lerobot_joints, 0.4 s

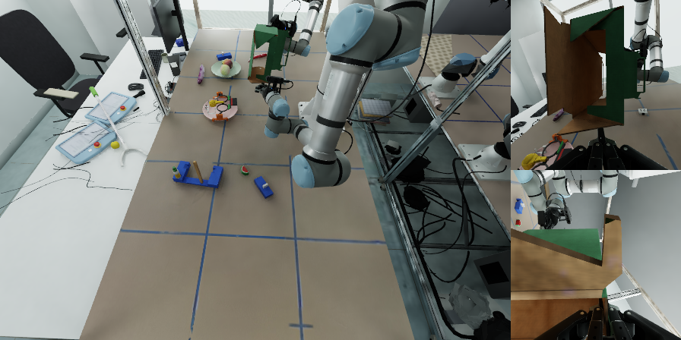R joints 18 -98 106 50 65 -83, 347 -311 400, 54 77 33, -13 -30 94, 4. L joints -23 -111 -94 -185 -93 -2, 371 35 252, 27 -94 -23, -95 -22 -22, 0. Camera 388 1115 996, 1 -56 -83, -100 -3 1
{"right_j1.pos": 17.7, "right_j2.pos": -97.5, "right_j3.pos": 106.0, "right_j4.pos": 50.0, "right_j5.pos": 64.6, "right_j6.pos": -82.9, "right_grip.pos": 5, "left_j1.pos": -23.5, "left_j2.pos": -111.5, "left_j3.pos": -94.0, "left_j4.pos": -184.7, "left_j5.pos": -93.1, "left_j6.pos": -2.3, "left_grip.pos": 0}

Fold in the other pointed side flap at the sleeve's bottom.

{"right_j1.pos": 17.7, "right_j2.pos": -97.5, "right_j3.pos": 106.0, "right_j4.pos": 50.0, "right_j5.pos": 64.6, "right_j6.pos": -82.9, "right_grip.pos": 0, "left_j1.pos": -23.4, "left_j2.pos": -112.1, "left_j3.pos": -90.6, "left_j4.pos": -187.7, "left_j5.pos": -93.0, "left_j6.pos": -2.2, "left_grip.pos": 0}
